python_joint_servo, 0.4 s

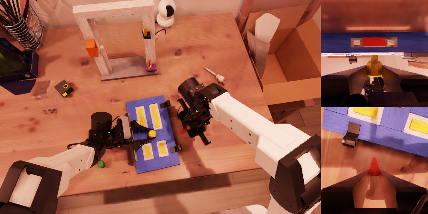R joints 22 116 88 -59 -8 94, 355 -133 55, -3 16 -99, 95 31 2, 16. L joints -23 123 59 25 58 35, 360 -8 42, 5 -94 -34, 100 5 1, 26. Camera 152 -4 752, 40 -7 -91, -16 -99 0
right.servo_j([0.388, 2.026, 1.533, -1.033, -0.138, 1.643])
right.gripper.move(0.016)
left.servo_j([-0.397, 2.139, 1.033, 0.444, 1.008, 0.619])
left.gripper.move(0.026)

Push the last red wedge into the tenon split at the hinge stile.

right.servo_j([0.375, 2.061, 1.521, -0.964, -0.156, 1.906])
right.gripper.move(0.000)
left.servo_j([-0.396, 2.152, 1.026, 0.403, 0.975, 0.621])
left.gripper.move(0.000)
